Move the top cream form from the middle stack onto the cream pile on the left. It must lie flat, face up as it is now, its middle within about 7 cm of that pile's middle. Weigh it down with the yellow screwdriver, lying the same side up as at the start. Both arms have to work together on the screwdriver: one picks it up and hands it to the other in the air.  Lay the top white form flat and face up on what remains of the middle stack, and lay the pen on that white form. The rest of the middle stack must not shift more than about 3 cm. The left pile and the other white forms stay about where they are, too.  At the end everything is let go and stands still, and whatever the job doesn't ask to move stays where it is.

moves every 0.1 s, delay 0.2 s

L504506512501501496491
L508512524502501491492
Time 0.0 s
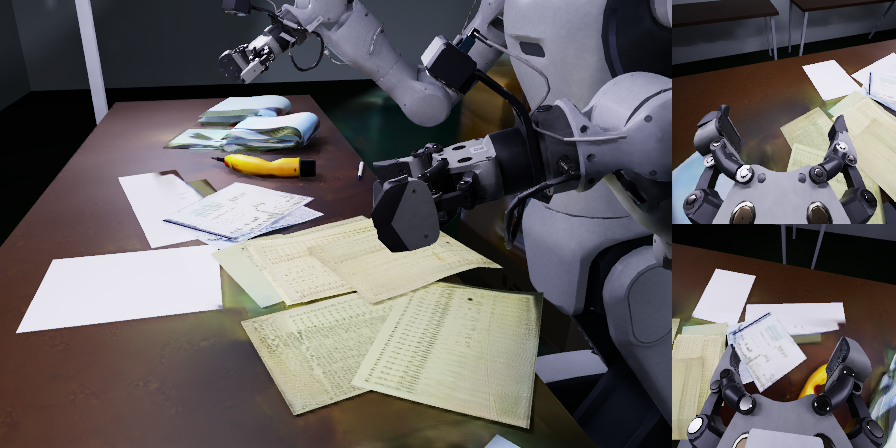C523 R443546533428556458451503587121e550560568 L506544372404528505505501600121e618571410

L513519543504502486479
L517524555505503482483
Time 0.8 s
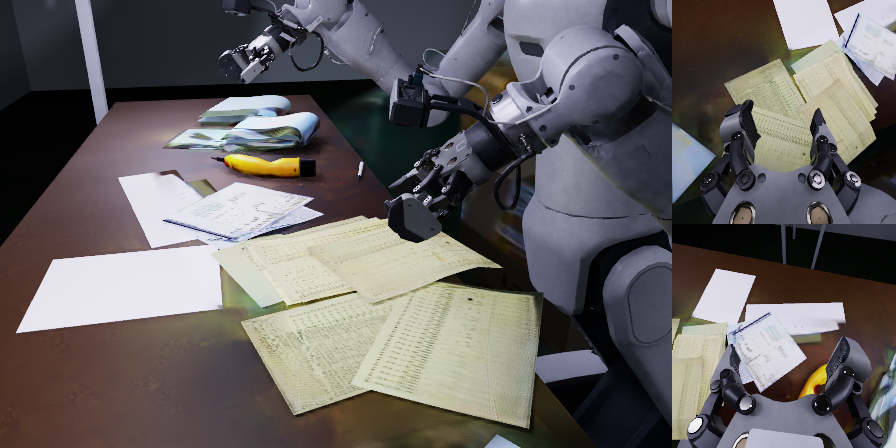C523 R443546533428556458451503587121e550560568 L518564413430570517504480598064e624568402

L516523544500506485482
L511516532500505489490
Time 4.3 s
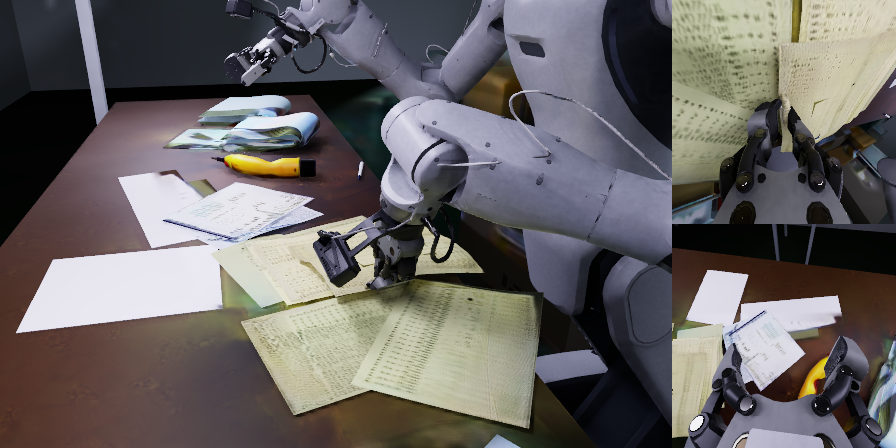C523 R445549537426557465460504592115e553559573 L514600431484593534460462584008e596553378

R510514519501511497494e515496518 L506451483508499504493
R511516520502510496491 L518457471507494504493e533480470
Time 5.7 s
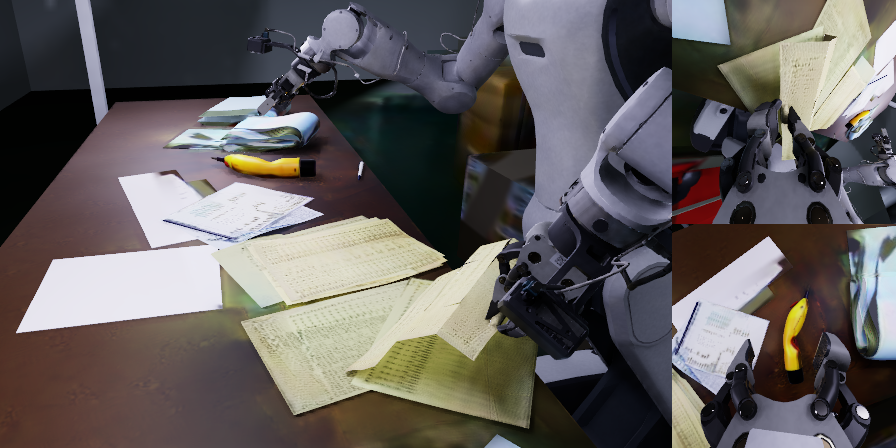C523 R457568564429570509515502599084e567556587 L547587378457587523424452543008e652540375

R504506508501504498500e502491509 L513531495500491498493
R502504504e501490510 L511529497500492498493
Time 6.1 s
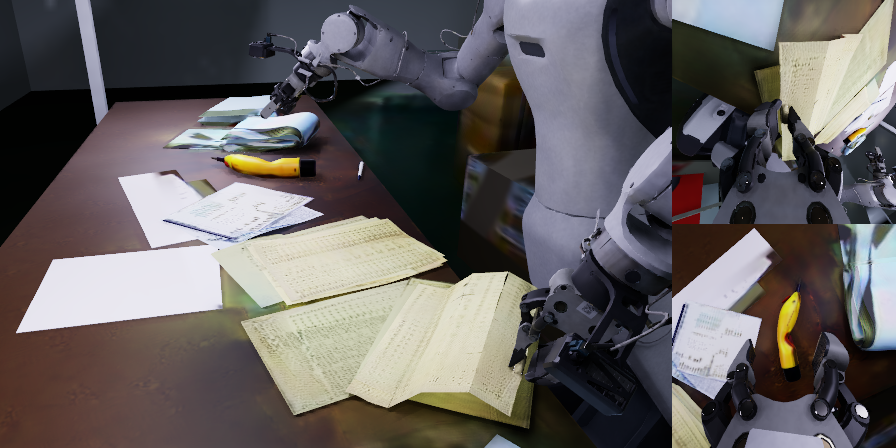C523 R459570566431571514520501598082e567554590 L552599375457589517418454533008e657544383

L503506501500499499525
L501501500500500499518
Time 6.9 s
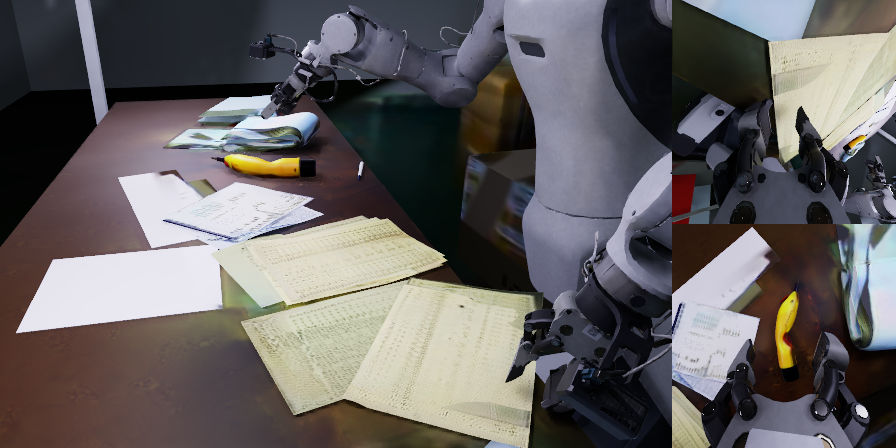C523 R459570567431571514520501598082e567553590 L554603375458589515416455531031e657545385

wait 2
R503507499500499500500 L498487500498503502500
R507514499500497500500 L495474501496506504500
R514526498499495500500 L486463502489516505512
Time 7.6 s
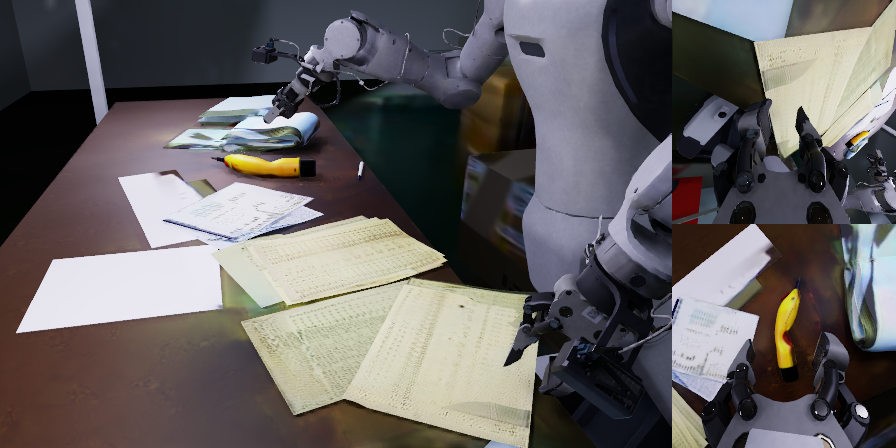C523 R461575566429570511516501599082e573555590 L551594376456589514423454544035e656541380

R521544497500493498500 L473472505480528502514
R517539498499495499495 L474477507480529500520
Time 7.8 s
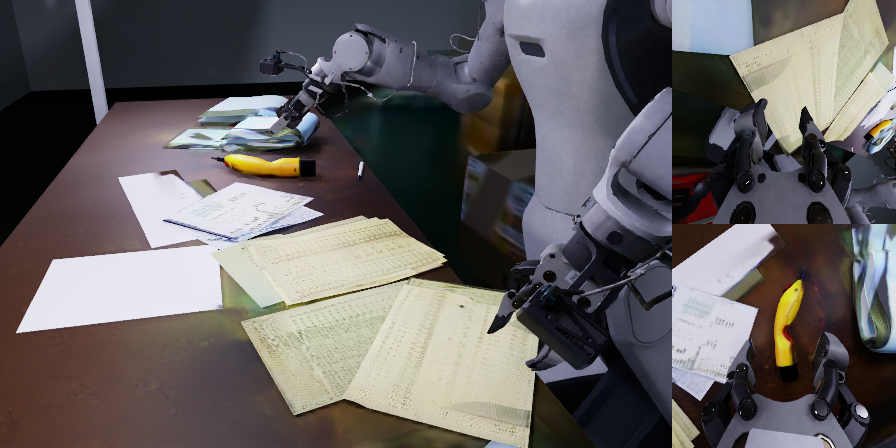C523 R465583566429570507510500599082e579557590 L546586377457589511434460564047e652535372

R512535500499498499495 L474478507480528500514
R507529501 L473477505480528501520e460462472
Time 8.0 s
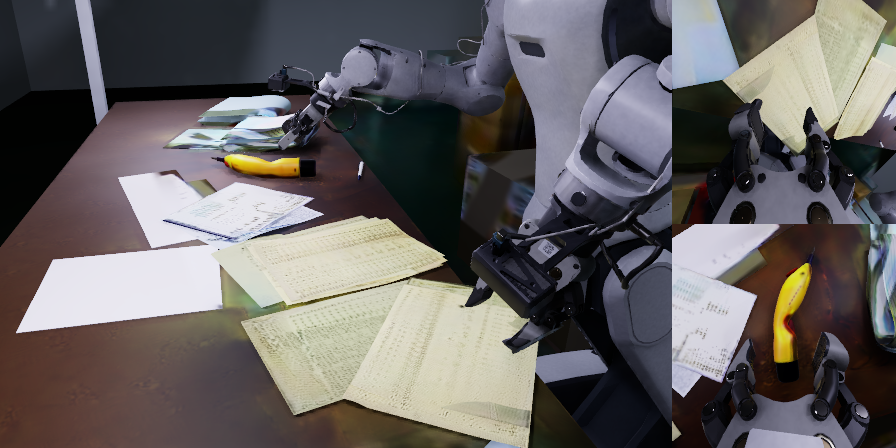C523 R468590565429570504506501600081e585559589 L540582378459591507450471581059e645528364

R504525500 L473477505480528501514e459454477
R502521499 L478481503484521501514
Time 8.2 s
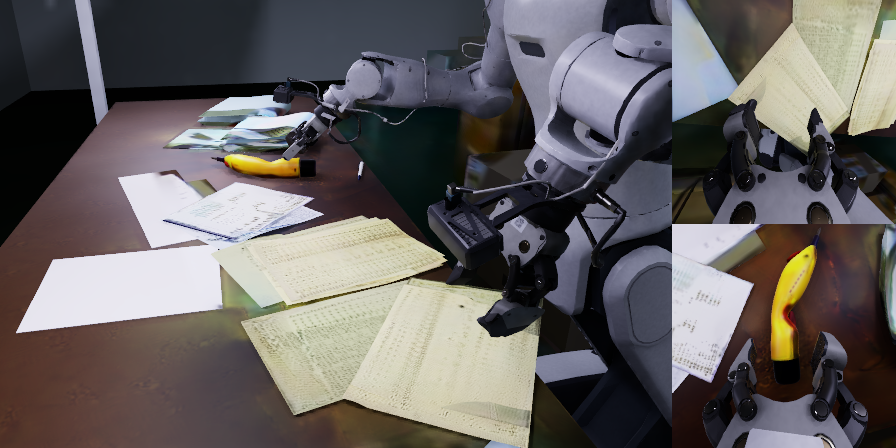C523 R469596566429570503506501600078e587560588 L535577379460591502468484593071e636519357

R502519499 L484485501488516500508
R501511499500499499460 L491492500494508500500
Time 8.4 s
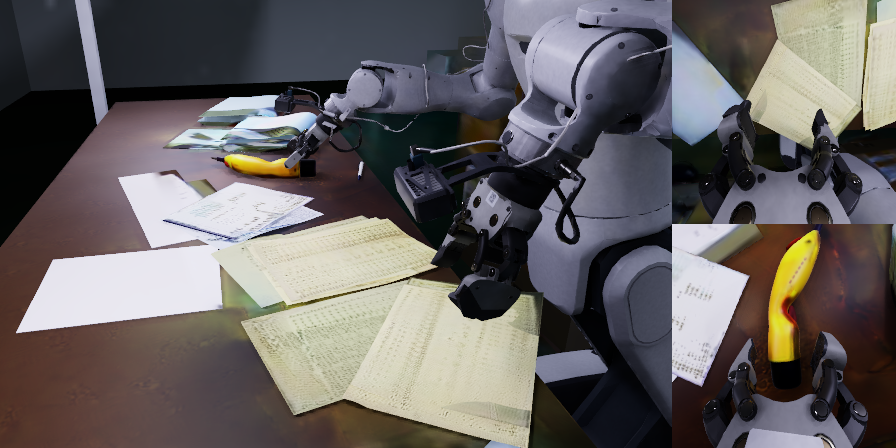C523 R469600566429571503506501600078e588560587 L530573380459591498485495599081e630512354

R501505499500499499460 L494495500
R500501500500500500460
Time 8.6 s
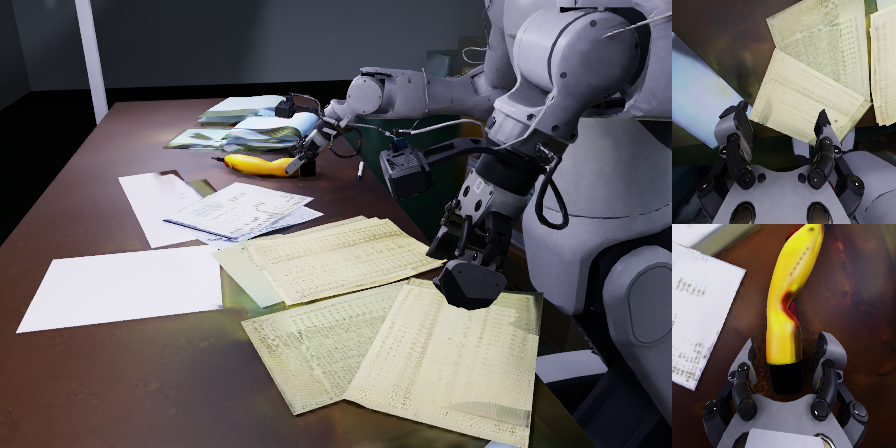C523 R470603566430571503505501600065e589561586 L528571380460591496492500600085e627509353

R500501500500500500460
R500500500500500500460
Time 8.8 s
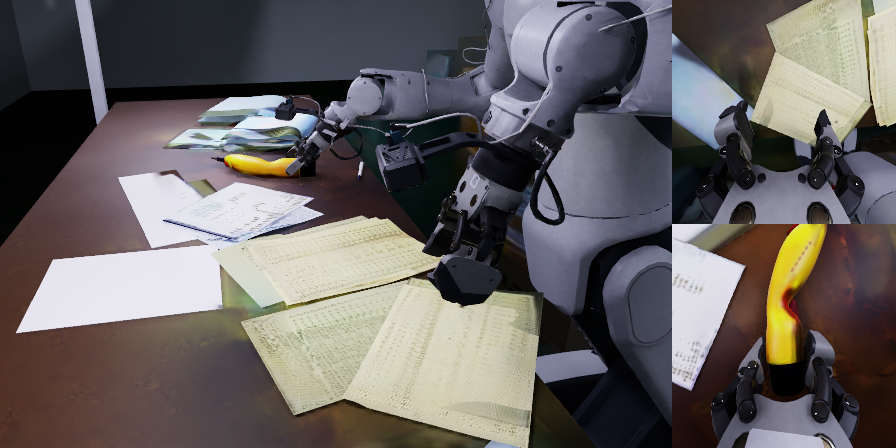C523 R470603566430571503505501600051e589561586 L528571380460591496492501600085e626509352

R500500500500500500460
hold
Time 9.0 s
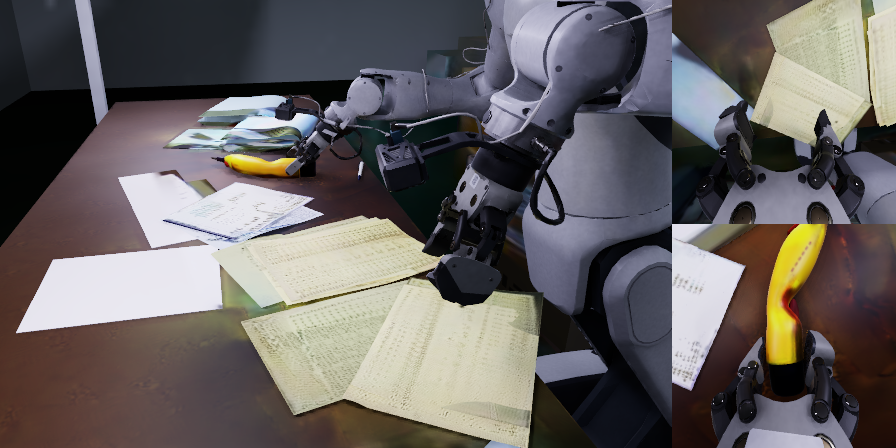C523 R470603566430571503505501600051e589561586 L528571380460591496492501600085e626509352

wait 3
R501489498
R501477495
R500461488501496502490
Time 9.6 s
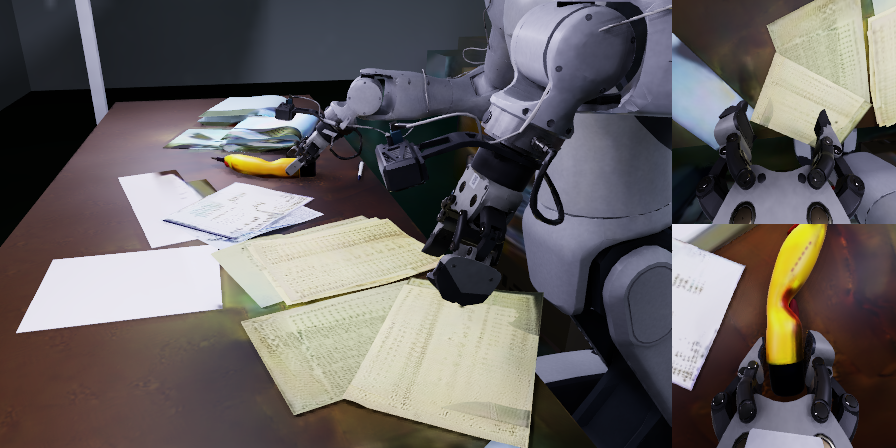C523 R470603565431572503505501600051e589561587 L528571380459591496492501600085e626509353

R499450481502493503490
R499453467503485505490 L496498508500507502500
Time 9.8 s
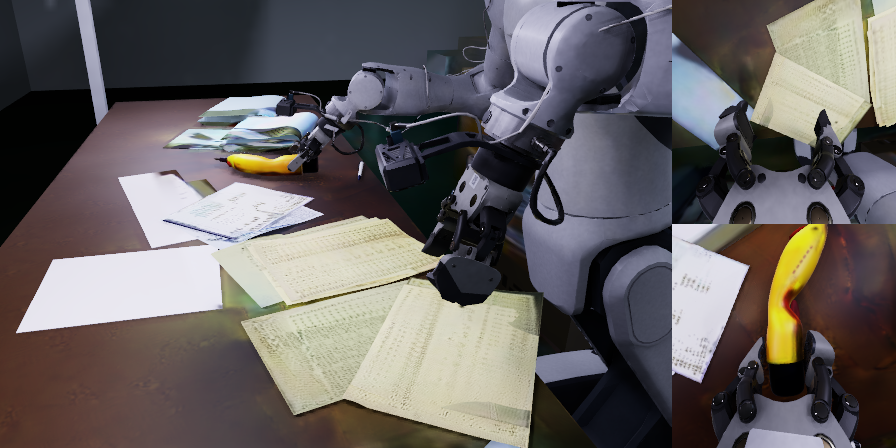C523 R471597563431572501503501600051e588559588 L528571380459591496492501600085e626509353

R500461455504477507490 L492497516499514504500
R504475448505472507490 L487495525498520506500
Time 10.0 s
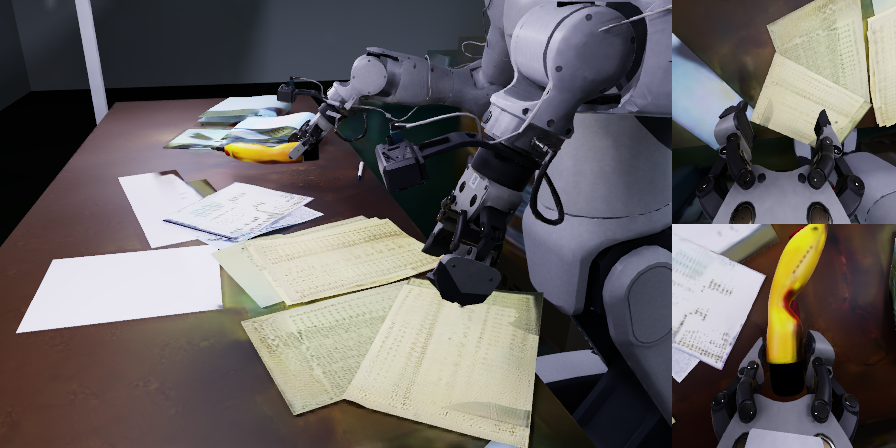C523 R472587557429571496493499600051e586557590 L527571381458591498496501600085e626510353

R505485446506470507490 L484493532499525508500
R506491446506470506490 L482492536499528509500
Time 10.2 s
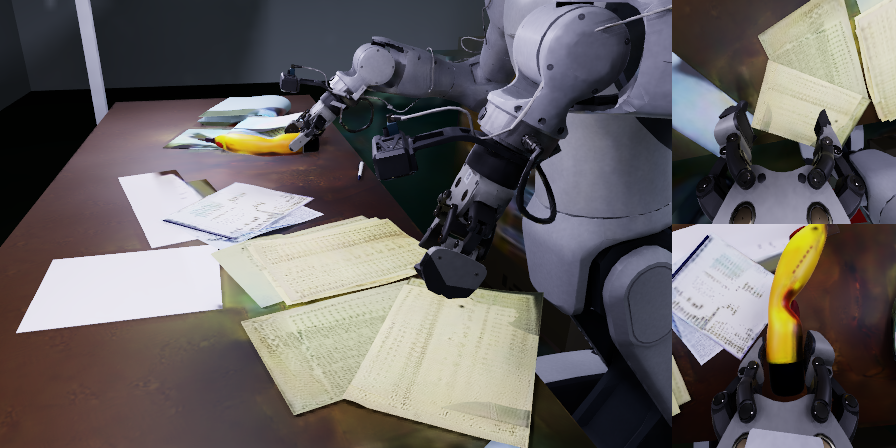C523 R472582546428567483473495596051e585555592 L524570386454589502510503599085e625512353

R504491446506470507490 L481492535498529509500
R503489445506470508490e479495502 L480492536499528509500
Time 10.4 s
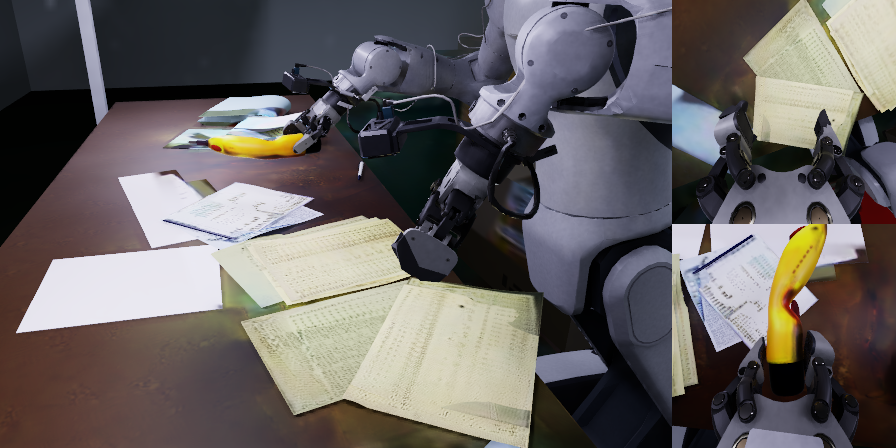C523 R474581534431566470452490587051e583553594 L520568393450586511531506595085e623516353

R504489446506470507490e474498498 L480492535499528509500
R503488446505470507490 L480491535499528510500
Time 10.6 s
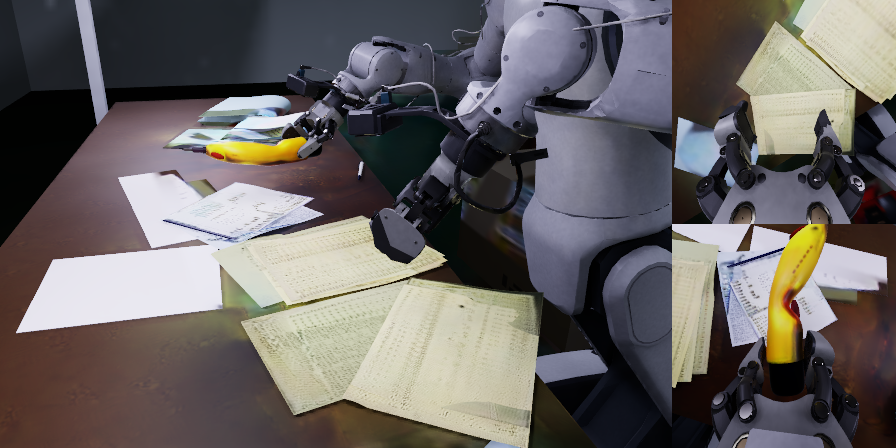C523 R476580523436564458434483574051e579552594 L516567401448583521550510586085e620522355

R502488446505471507490 L480491535499528510500
R502488446505471507490 L480492535498529509500
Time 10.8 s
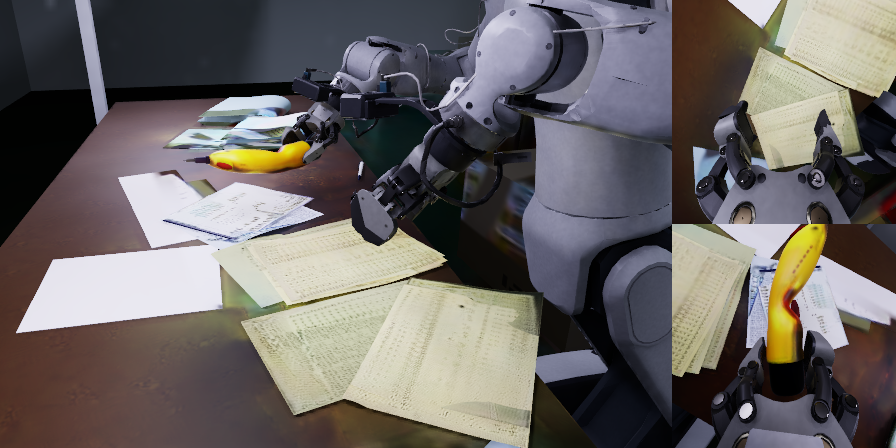C523 R478579511445564446420478556051e573552593 L512565409448579532567515573085e615527356

R502486445504470507490 L480491535498528509500
R501486444504470508490 L479490535499528509500
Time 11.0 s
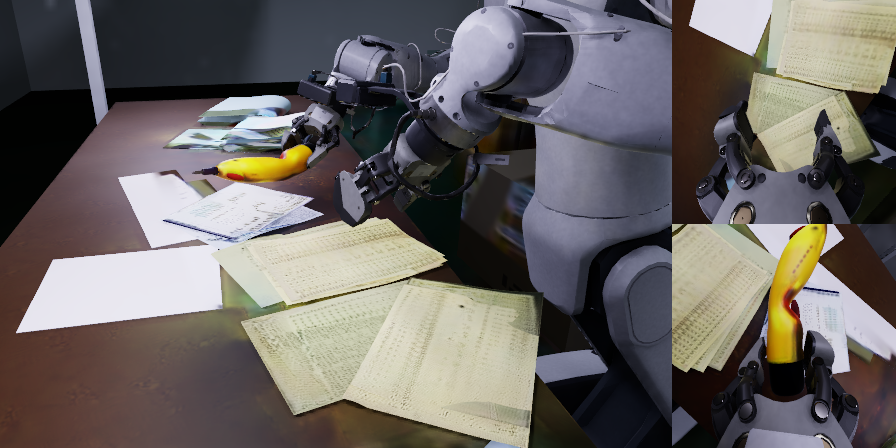C523 R480578500455565438411473536051e566552590 L508564416451577542581521555085e609531358

R501486443504470508490 L480491536499528509500
R503486443503471506490 L480491534499527509500
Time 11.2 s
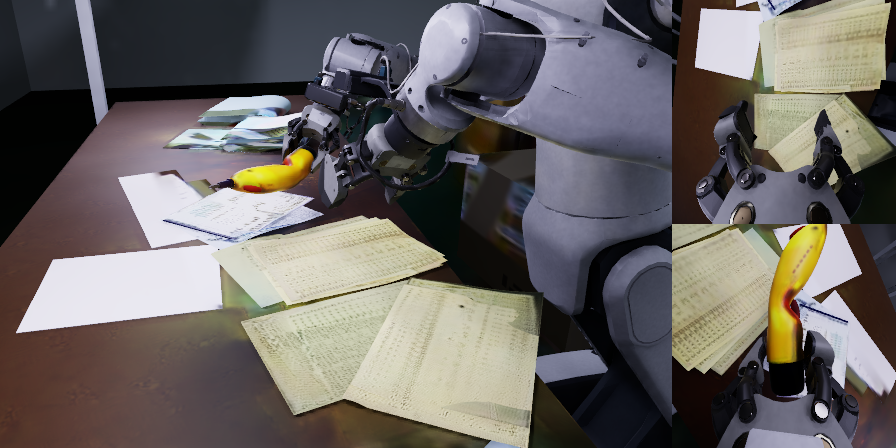C523 R481577489467566432407467514051e558553585 L504562424456574551589527536085e602535361

R502485445503472506490 L481491533499527509500
R501486455502478506490e460483474 L484493524498521507500
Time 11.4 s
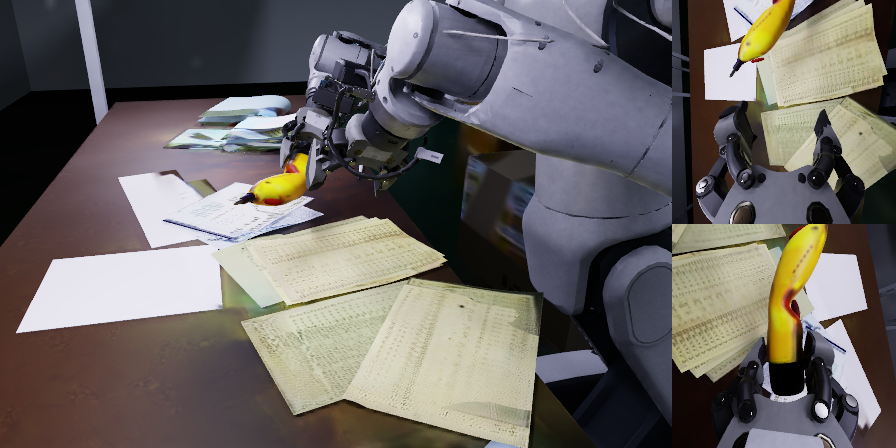C523 R482576478480567428407464491051e550554577 L500560431463572559592534517085e594534363

R500487464501483504490e462469489 L488497514495518506500e470439492
R498493484502491503490 L493500503496509503500
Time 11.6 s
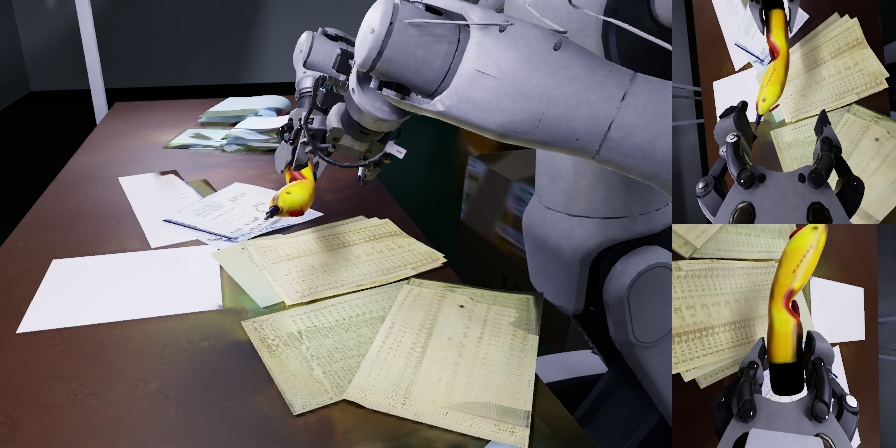C523 R484574468491567427412461475051e542551572 L497558439469569565592539502085e586525362

R495495498 L497500498
R498497500
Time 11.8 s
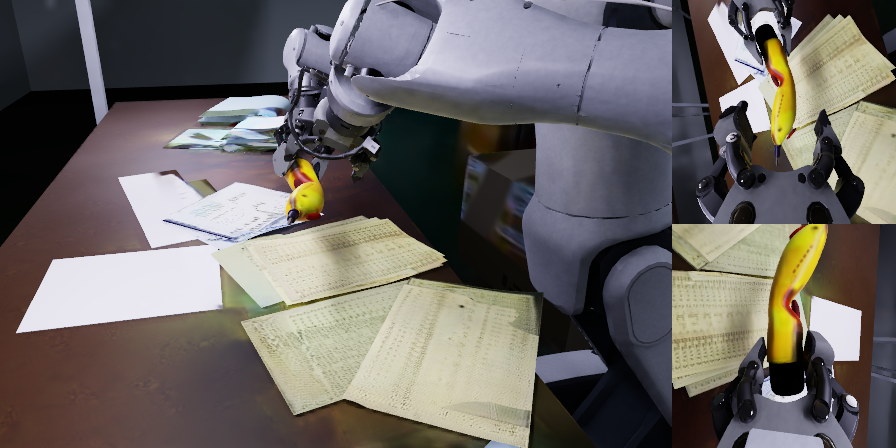C523 R484573464495569427415459467051e537547570 L495558440472570565591542494085e583517361

R499497500
R499497499
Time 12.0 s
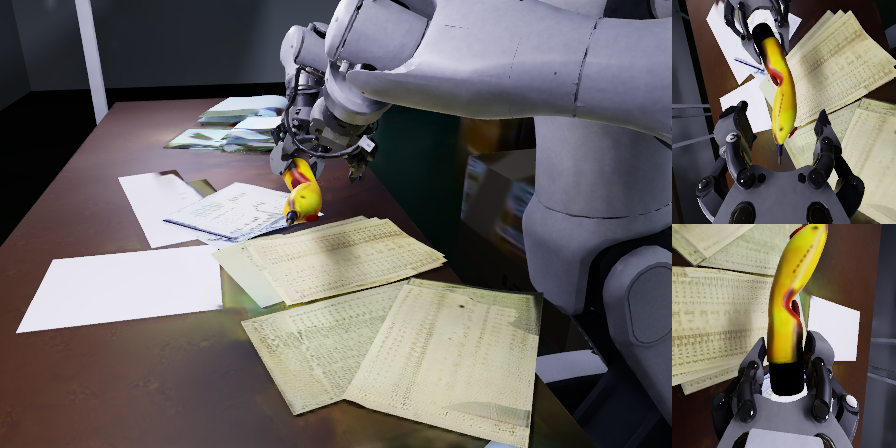C523 R483573464495569428415459467051e536546570 L495558440472571565591542494085e582516361

R500497499
R500497499
R500498500
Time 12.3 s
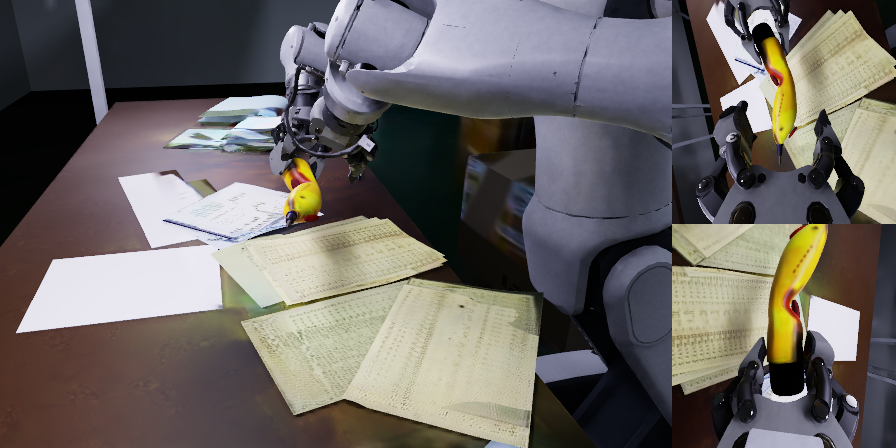C523 R483573464495569428415459467051e536546570 L495558440472571565591542494085e582516361

hold
hold
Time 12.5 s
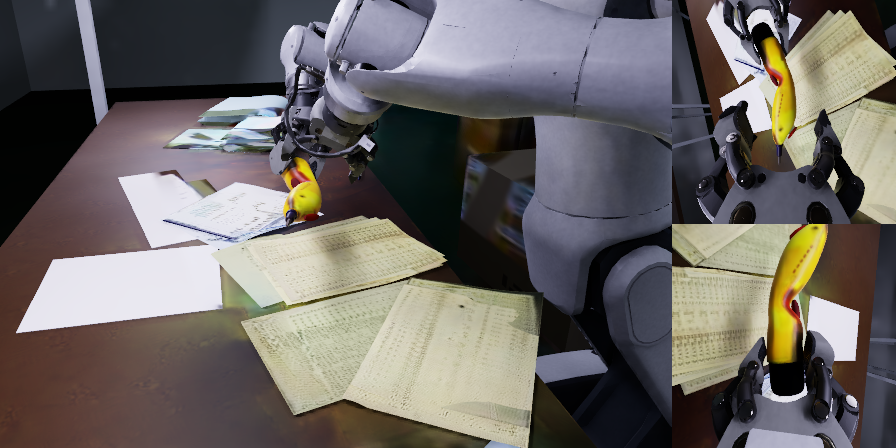C523 R483573464495569427415459467051e536546570 L495558440472571565591542494085e582516361

hold
L496511509
L491521519499501500500
L490530527
